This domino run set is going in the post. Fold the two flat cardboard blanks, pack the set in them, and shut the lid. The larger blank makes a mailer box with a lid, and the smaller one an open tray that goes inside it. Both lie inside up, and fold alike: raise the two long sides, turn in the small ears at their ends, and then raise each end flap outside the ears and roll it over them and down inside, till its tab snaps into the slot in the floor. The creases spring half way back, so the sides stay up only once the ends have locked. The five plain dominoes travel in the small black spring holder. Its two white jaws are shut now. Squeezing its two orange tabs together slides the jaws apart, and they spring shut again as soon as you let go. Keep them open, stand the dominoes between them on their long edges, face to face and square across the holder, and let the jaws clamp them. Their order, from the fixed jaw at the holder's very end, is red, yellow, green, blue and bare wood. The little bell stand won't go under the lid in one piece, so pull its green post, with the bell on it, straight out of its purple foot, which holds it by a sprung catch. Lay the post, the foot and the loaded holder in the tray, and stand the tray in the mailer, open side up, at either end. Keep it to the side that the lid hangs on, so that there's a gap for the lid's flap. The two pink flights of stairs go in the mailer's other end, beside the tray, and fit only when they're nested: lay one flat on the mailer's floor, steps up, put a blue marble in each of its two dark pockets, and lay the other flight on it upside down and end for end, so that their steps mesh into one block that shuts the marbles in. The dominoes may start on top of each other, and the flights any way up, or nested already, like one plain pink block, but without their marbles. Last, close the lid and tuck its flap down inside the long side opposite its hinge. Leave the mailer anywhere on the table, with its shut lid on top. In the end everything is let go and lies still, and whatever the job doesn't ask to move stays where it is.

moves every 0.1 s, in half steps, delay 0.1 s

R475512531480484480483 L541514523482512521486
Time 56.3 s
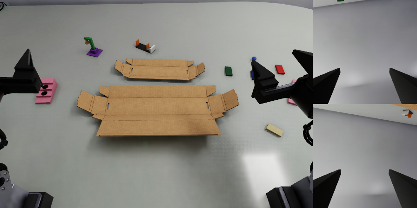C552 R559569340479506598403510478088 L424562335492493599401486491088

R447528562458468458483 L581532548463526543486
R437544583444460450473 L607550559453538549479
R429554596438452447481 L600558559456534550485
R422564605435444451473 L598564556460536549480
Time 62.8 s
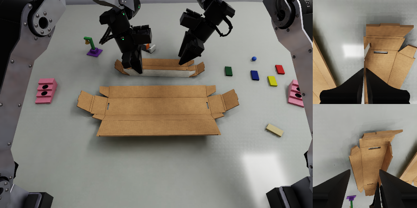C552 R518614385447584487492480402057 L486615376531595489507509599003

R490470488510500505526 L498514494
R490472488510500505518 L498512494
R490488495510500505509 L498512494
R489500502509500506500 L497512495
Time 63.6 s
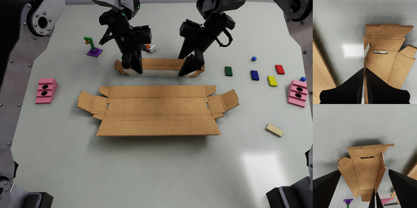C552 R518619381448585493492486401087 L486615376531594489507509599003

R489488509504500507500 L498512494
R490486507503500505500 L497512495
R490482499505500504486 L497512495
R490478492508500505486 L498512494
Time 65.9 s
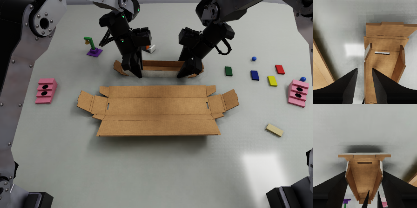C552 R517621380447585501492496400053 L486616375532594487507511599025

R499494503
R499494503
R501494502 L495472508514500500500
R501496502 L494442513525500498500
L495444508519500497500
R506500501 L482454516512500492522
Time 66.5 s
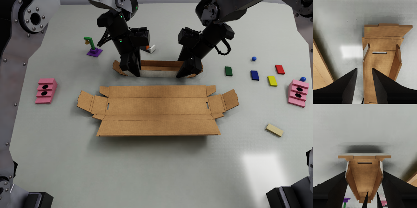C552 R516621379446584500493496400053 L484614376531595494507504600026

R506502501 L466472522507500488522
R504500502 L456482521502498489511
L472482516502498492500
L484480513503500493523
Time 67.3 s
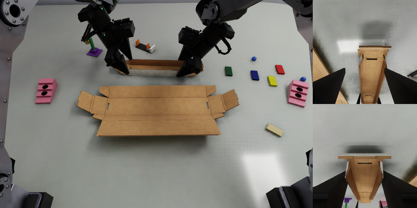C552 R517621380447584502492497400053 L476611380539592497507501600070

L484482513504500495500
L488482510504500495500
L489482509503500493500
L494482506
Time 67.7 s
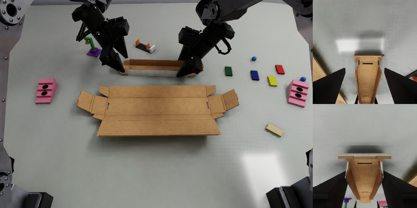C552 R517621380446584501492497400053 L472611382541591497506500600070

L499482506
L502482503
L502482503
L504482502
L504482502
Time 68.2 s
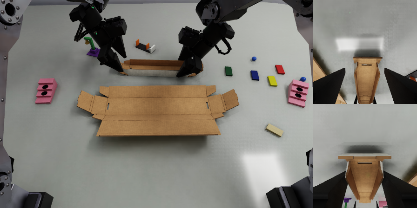C552 R517621380446584501492497400053 L471611382542591498506500600070

L502486503
L501488502
L500492500
hold
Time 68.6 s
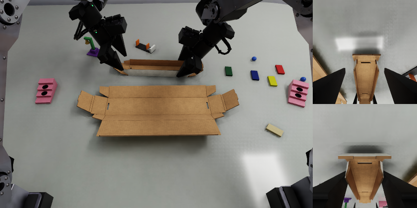C552 R517621380446584501492497400053 L472609383542591498506499600070

hold
hold
hold
R500500504500498500514 L504526502
R500500507 L508552505500496500500
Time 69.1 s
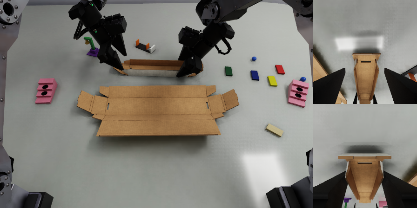C552 R517621380446584501493496400055 L472609383543590499506499600070

R498498508501498502495 L504544502
R500502504500498500487 L501526494
R501502502500500500492 L502506499498500501485
L502498503501500502485
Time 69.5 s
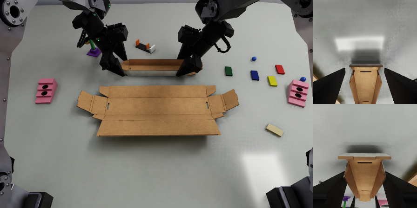C552 R516620381446584500494497400055 L472615383542591498506500600066

L502498503501500502477
L503500501500500500484
L503498501500498500476
L503498501500498500483
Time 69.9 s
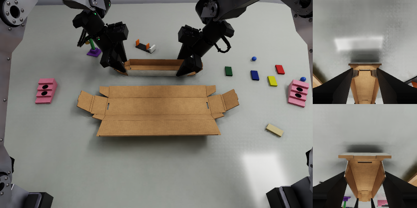C552 R516620381446584500494497400055 L472615383542591499505499600037

L503500501500500500491
hold
L484476501498496489500
L468450502495490477500
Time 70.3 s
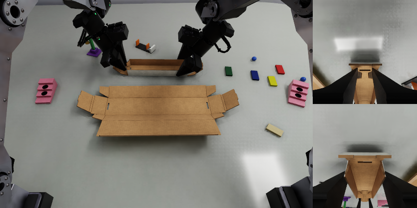C552 R516620381446584500494497400055 L472615383543590498505500600025

L457456504485468484500
L458476505473450496500
L471494500461436499500
L473502498455426500500
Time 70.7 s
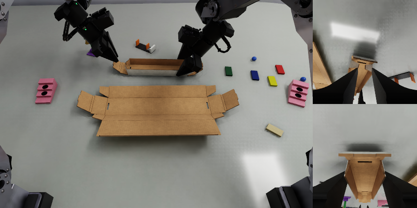C552 R516620381446584501494497400055 L466607384552586500478513597025

L468504499453422502500
L466504498452422503500
L468504499453424504500
L469504501453424504500
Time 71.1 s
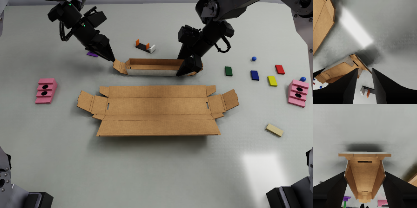C552 R516620381446584501494497400055 L462607383551586500431541560025

L472510501459432503500
L475516502464442504500
L487538499478466502500
L499556498491486501500
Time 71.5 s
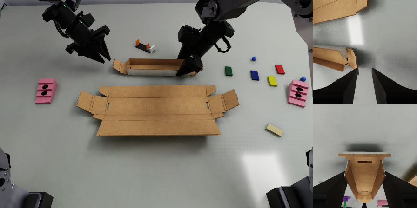C552 R516620381446584501494497400055 L459609383550586500414550511025

L515538497496494498500
L527514494497498495500
L538492497498500494500
L540482500500500493500
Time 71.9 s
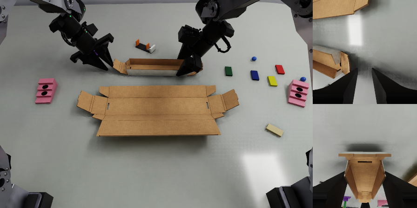C552 R516620381446584501494497400055 L462615382551586498414551504025

L542480502502500492500
L544482502503500493500
L548494500502502492500
L549502499501502490500
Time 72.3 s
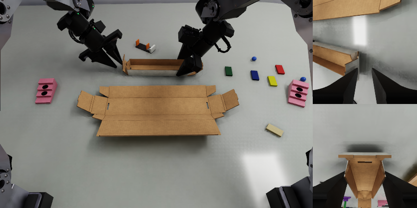C552 R516620381446584501494497400055 L470612382555583499417555504024

L538500499500500496500
L525500498499500503500
L513502499501500513500
L509504499501502523500
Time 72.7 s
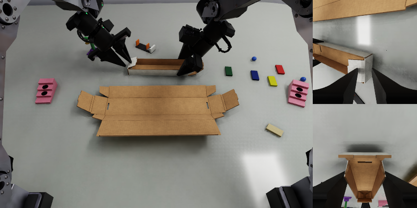C552 R517620381446584501494497400055 L476611382556583499418556505024

L509512499500502526500
L513520501502500525500
L503526498500500529500
L494522499499500532500
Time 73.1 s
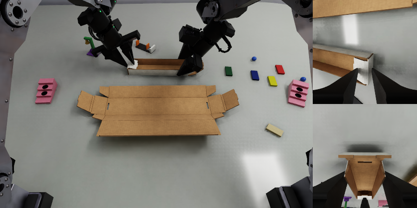C552 R517620381446584501494497400055 L478612382543590501410543506024

L492514498499500532492
L494506499501500531492
L497504499500500526488
L494504499499500524492
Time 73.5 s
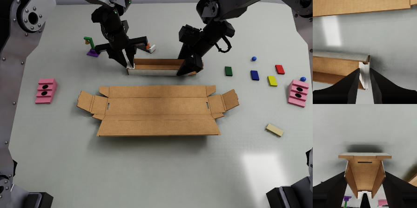C552 R517620381446584501494497400055 L478615382520598502402520506015

L497502499498500527487
L500500500501500531490
L504500502502500518492
L501500502500500504493
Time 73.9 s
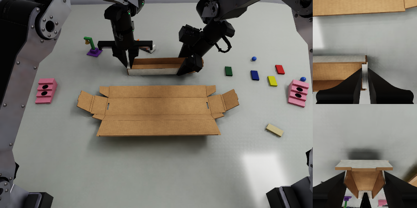C552 R517620381446584501494497400053 L477615382502600502400501506008

L498502501498498501493
L498502501
L496502500
L496502500
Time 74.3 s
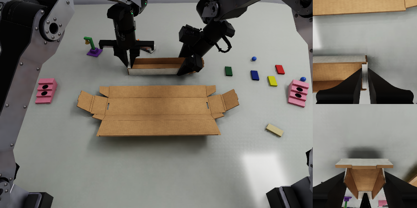C552 R517620381446584501494497400053 L477615382500600502400500506008

hold
hold
R500500500500500500513
R500500500500500500513
R500500500500500500508
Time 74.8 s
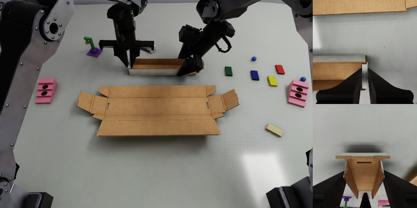C552 R517620381446584501494497400062 L477615382500600502400500505008

hold
hold
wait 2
R521492499 L500500500501502502493
R541484497501500497500 L500500500500502504493
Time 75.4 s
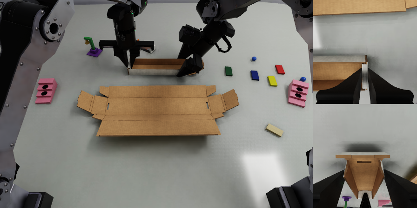C552 R517620381446584501494497400066 L477615382500600502400500505008

R559488495499500484500 L500500500500500507493
R565490498499500472500 L500502500500500507493
R537494498498500482500
R511494502
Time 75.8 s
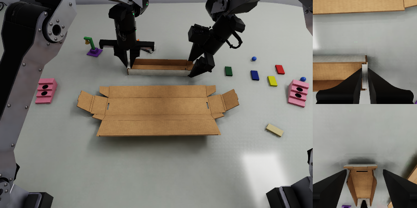C552 R527619380456590499493496400066 L477615382497600502400497505008

R502498503502500499479
R500500500502500499479
R500498500500500500467
R500498500500500500477
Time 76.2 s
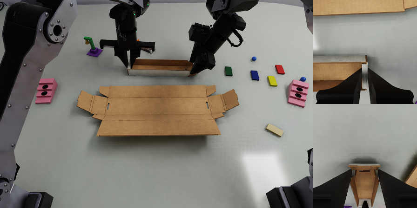C552 R528619380457590500493497400042 L477615382496600501400496505008

R500500500500500500488
hold
R517476501498504511500
R533452500495510522500
